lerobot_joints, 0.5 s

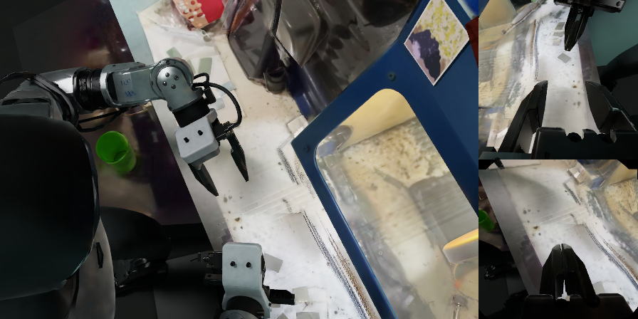R joints -36 -50 47 -35 29 40 13, 223 -10 59, 34 69 -64, 94 -31 16, 0. L joints -1 42 8 -33 -5 17 -72, 205 97 100, 25 -81 -54, -96 -15 -23, 45. Camera 187 -80 753, 6 30 -95, 97 -23 -1
{"right_j1.pos": -36.1, "right_j2.pos": -50.1, "right_j3.pos": 47.3, "right_j4.pos": -34.6, "right_j5.pos": 28.8, "right_j6.pos": 40.2, "right_j7.pos": 13.0, "right_grip.pos": 0, "left_j1.pos": -1.0, "left_j2.pos": 41.7, "left_j3.pos": 8.3, "left_j4.pos": -32.7, "left_j5.pos": -5.2, "left_j6.pos": 16.8, "left_j7.pos": -71.8, "left_grip.pos": 55}

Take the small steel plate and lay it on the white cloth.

{"right_j1.pos": -23.3, "right_j2.pos": -51.7, "right_j3.pos": 38.0, "right_j4.pos": -34.1, "right_j5.pos": 35.7, "right_j6.pos": 38.4, "right_j7.pos": 7.6, "right_grip.pos": 54, "left_j1.pos": -1.0, "left_j2.pos": 41.8, "left_j3.pos": 8.3, "left_j4.pos": -32.8, "left_j5.pos": -5.2, "left_j6.pos": 16.9, "left_j7.pos": -71.8, "left_grip.pos": 55}
